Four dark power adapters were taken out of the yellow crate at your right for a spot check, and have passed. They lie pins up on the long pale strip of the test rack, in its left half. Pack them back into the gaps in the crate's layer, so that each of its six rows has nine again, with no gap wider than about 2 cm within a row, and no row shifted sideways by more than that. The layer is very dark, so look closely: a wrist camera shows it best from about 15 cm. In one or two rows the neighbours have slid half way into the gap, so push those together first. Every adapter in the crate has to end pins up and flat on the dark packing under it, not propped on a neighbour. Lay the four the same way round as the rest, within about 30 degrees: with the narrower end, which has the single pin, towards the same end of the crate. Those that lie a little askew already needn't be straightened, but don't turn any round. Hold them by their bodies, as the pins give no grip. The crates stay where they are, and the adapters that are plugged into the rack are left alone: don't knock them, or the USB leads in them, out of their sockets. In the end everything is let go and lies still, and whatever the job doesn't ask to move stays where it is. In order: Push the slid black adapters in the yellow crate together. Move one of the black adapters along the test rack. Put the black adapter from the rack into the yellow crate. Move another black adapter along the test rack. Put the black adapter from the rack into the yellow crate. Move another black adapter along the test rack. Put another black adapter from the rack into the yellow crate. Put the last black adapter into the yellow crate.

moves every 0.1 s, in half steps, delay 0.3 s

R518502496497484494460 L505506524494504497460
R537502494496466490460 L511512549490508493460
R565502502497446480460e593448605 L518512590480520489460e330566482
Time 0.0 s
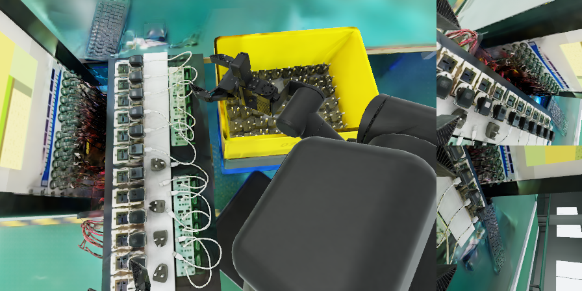C575 R481658357418525552553499585108e602652273 L434660217454557569583500555108e537626140

R576508499495430473460e599424636 L523518614470528485472e240606537
R582510510504426467460 L520512626467540493487e186546535
R548506514507460482460 L508498592473526496494e226486529
R544510509505458483460 L510514590455528489500e160378531
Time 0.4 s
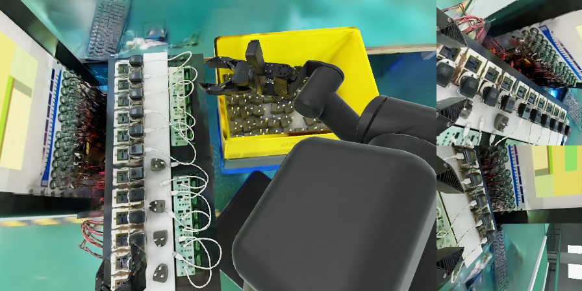C575 R488659353408534520522501598069e612646284 L437666227465569564587498550069e519633138

R554520488504430476463 L517520614436538485500e112332605
R562520508511422472475 L520528626416546485500e116330707
R555524506515422473489 L501544610394544491500e163318786
R554526505518422476500 L476554599380544503500e226298844
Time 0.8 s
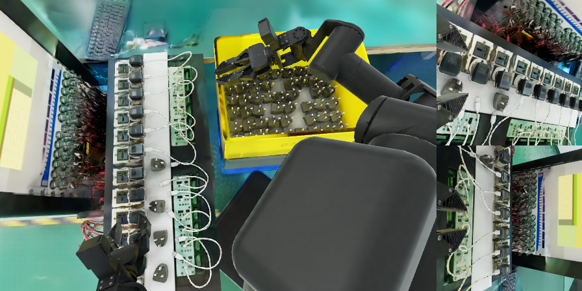C575 R498661351412546488486499599026e622634303 L441668244476574563593498538060e487639142

R550526504521422479500 L452560595374544517500e290286870
R545524505524420481500 L432562601376546530500e361276892
R540522505527420487500 L409566585393538541500e415296845
R534522505527422493500e421496541 L390566566414528548500e462314785
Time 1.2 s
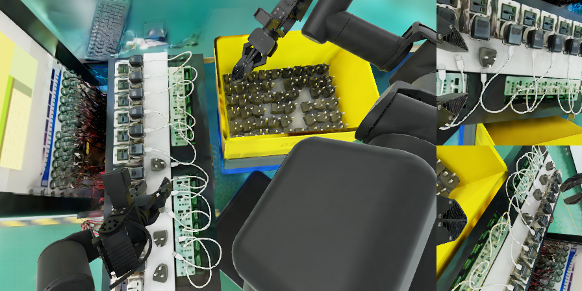C575 R513667350447565446427498569000e614619328 L457671272506585553598486511060e450631171

R533524501528422497500e436462546 L387552538443514545500e491364687
R540528502530420498500 L414532514472504531500e504428588
R545530505530418501500 L465516499492500511500
R542530505530420504500 L497506497
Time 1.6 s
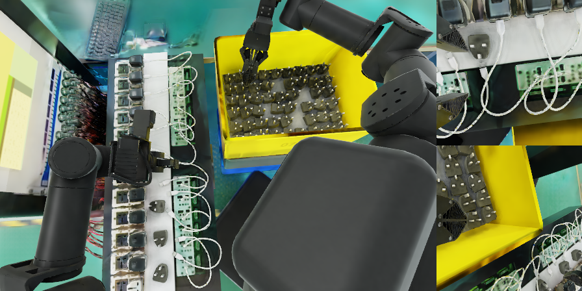C575 R522672349484578439403498523000e600618337 L459683285510599514599491495060e436614210

R542532505528420508500
R541532501526420514500 Le490472499
R540536497521420518500 Le489464500
R541538492517420520500 L491498497
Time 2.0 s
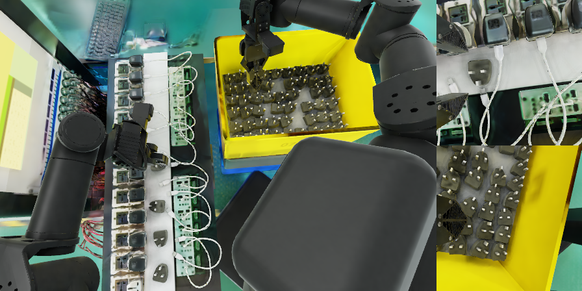C575 R532679350516591461410498457000e591609345 L448687287496600502600504494060e437605221

R544540490514420522500e525478503
R545542491512420525500e550428512
R555548501510412527500e582418499 Le490460502
R567562503510396532500e613400484 Le490452502
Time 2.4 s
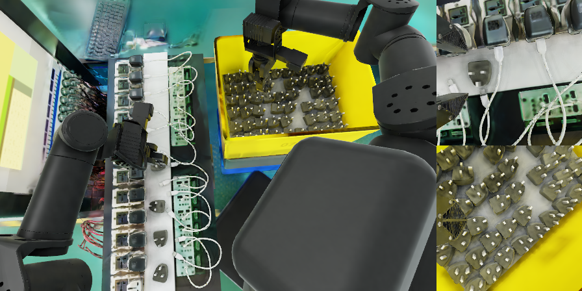C575 R540687350519597488448499415000e591609344 L448686287495600502600505493060e436601222

R568576505506402528500e610414479 L490496499
R562586502502406527500e600430475
R547576495497418523500e578450478
R532564484493430516500e554472482 Le494464503
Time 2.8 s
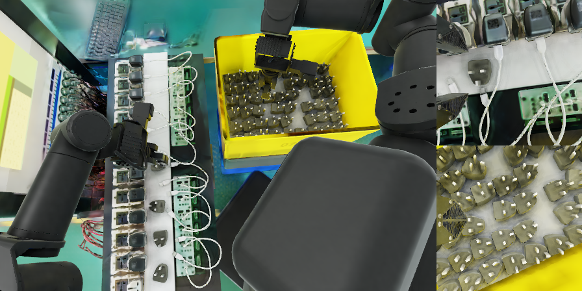C575 R545695349510599498473501404000e598602345 L448686287496600502600504493060e435597222

R524542473492448509500e535482487 Le494466503
R517522472493468502500e518492493 L494498497
R511508483496492499500
R504500499 L506502500
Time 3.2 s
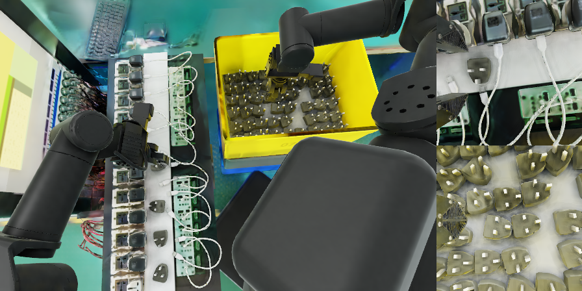C575 R550706351500600502502502400000e607597343 L448687287496600502600504494060e435594222

hold
hold
hold
hold
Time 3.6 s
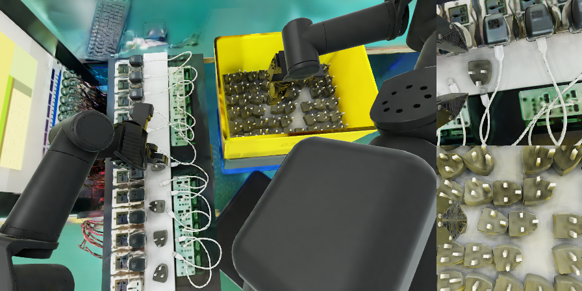C575 R551708349500600500511500401000e608596342 L448687287496600502600504494060e434593222

hold
hold
R500508500 L499506504501494499500
R500516500500498500500 L499514507501486499500
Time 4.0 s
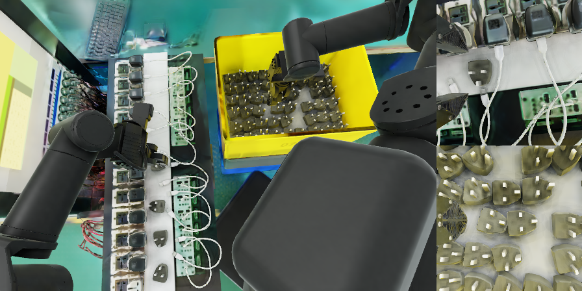C575 R552708349500600500511500401000e609596342 L448687287496600502600504494060e434593222

R501520499 L496520504500484500500
R501520496 L496522504500484500500
R500520497 L497520506500490500500e504498510
R499520499 L499520504e506498511
R500520500 L494518503
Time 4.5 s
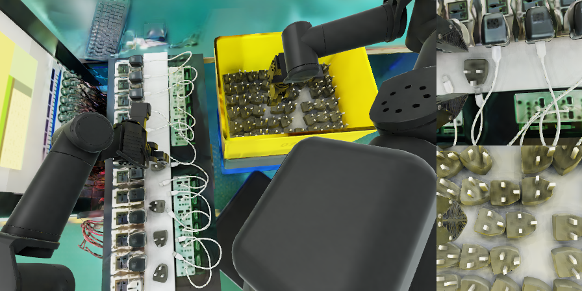C575 R552711349500600500511500401000e608597342 L448689288496600503600503502060e435594223

R500520500 L494520503
R500520497 L497522500
R500520497 L497522500
R499520499 L496522499
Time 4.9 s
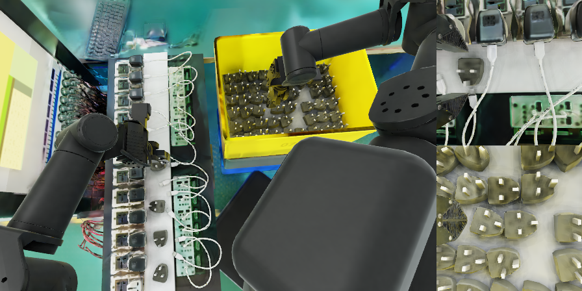C575 R552715349500600500511500401000e607599342 L448693289496600503600503505060e435594224

R499520499 L497522497
R500500500 L500500500
R500500500 L500500500
L496502501
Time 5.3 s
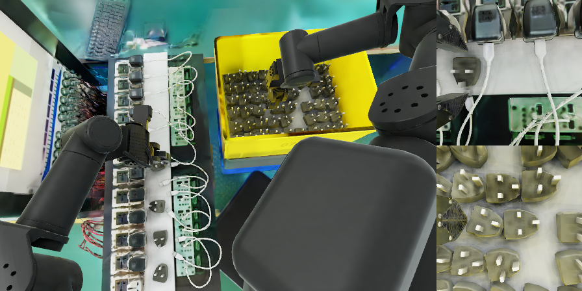C575 R552717349500600499511499401000e607600342 L448697289496600503600503505060e436596224

L497504500
hold
hold
R500498500500500508500 L496510499
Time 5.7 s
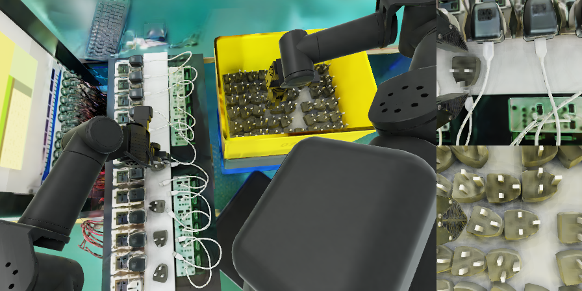C575 R552717349500600499511499401000e607600342 L448697289497600503600503505060e436597225

R497496500497500517500 L496516499
R506494500499500516500 L499518499
R504496499499500518500 L499518499
R500500497497500525500 L499520499
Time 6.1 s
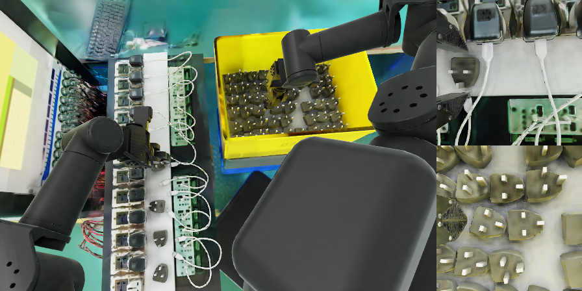C575 R550717349495600499512500401000e609598341 L447698289496600503600504505060e436597225

R508502500496502527500 L499520499
R516506501496502524500 L500520500
R516510501497500511500 L499514499
R514514500 L499506499
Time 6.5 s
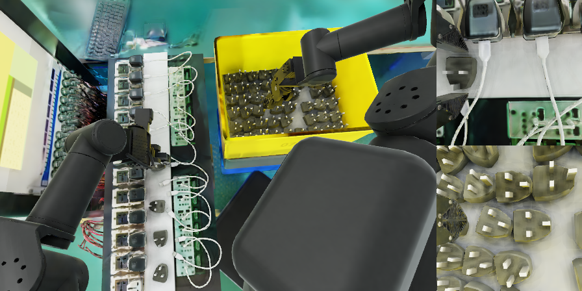C575 R548716348477597497512500401000e615591339 L447702289496600503600504505060e437599225

R506508500
R507506498
R513506501501500493500
R516504504503502489500
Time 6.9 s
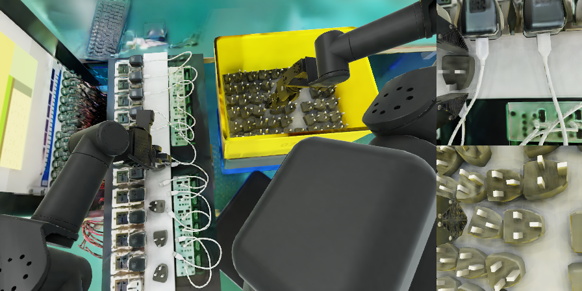C575 R551717349469595496512499401000e617587338 L447704289496600503600503505060e437600225

R509504503504500484500
R509506503504500479500
R504506504504500479500
R501506504503500480500
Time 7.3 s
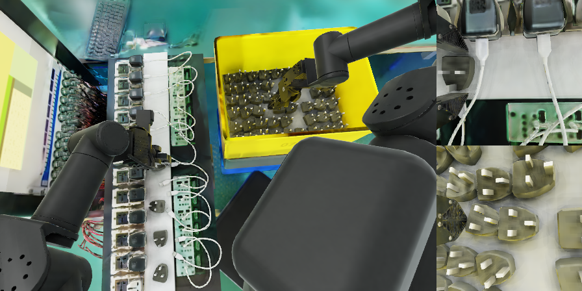C575 R555719349476597497511499401000e617588338 L447704289496600503600503505060e437600225

R506504503503500480500
R507502504503500483500
R509500506503500489500 L500500500500500500479
R511500506 L500500500500500500479
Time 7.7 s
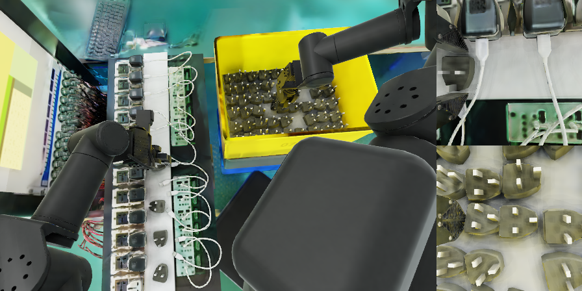C575 R558720349490600498511500401000e613594340 L447704289496600503600504505060e438600225

R509500506 L500500500500500500485
R504500504 L500500500500500500492
L500500500500500500492
L500500500500500500492
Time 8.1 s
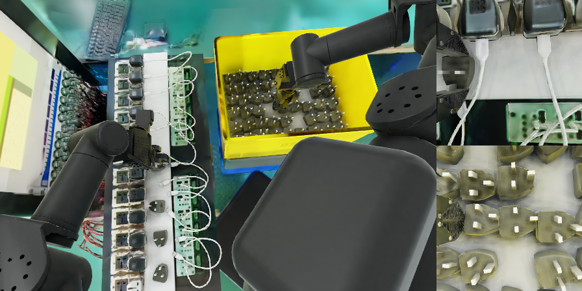C575 R560721349499600500511500401000e611597340 L447704289496600503600504505047e437600225

hold
R499474501 L501472499
R497450500 L504444499
R497428517 L501434501500530500490
R498422528 L501442499500560500490
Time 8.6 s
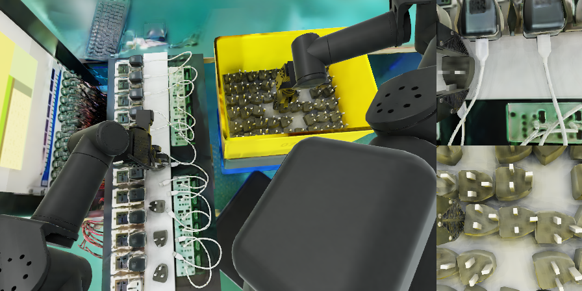C575 R561720349499600500511500401000e612596340 L447703289496600502600503505047e437599225

R506440559 L504456499499578501490
R512462579 L507468498497588500490
R522486600 L506476491496596501490e493414493
R524502610 L504476484496604501490e491406486
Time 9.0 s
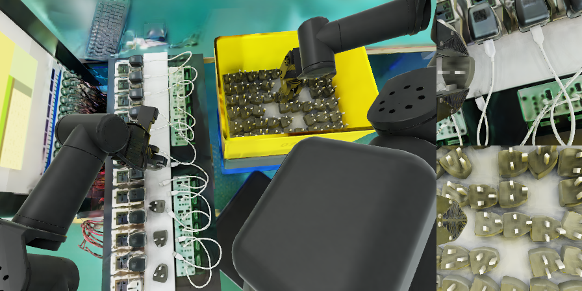C575 R561707353500600499511499401000e614589340 L447693288497600502597503478047e436592225

R522518592 L501482473493604504490e493416479
R516528566 L497488469494594506490
R509534531 L500494475496588504490
R503534511 L500496475496588504490
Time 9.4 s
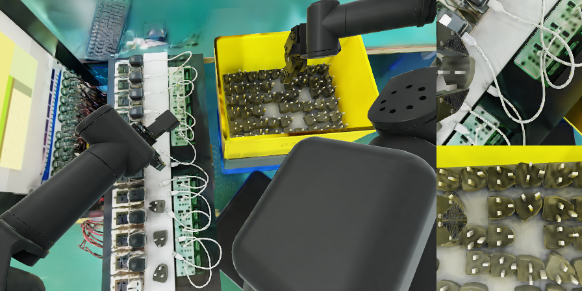C575 R566705373499600500511500401000e615587340 L449689289499600503562502422047e435579224

R499522499 L501500476496586504490e494482477
R499508499 L500502477497586503490e493494479
L503508480499572501490
L497510483500558503490
